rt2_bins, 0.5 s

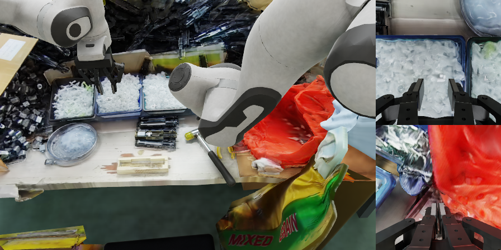R 521 -198 29, 27 -51 -82, -88 -47 0, 2. L 648 185 106, -1 0 -100, 0 100 0, 30. Camera -124 -13 727, 69 -4 -72, -8 -100 -2

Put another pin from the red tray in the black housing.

0 128 128 139 127 128 128 251 128 128 128 128 128 128 164
